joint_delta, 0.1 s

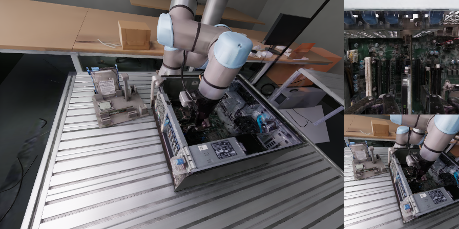R joints 67 -86 120 -122 -90 -112, 458 -52 97, -5 1 -100, -100 1 5, 40. Camera 722 -295 496, -60 32 -73, 29 94 18

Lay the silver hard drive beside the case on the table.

R502469467563500503505
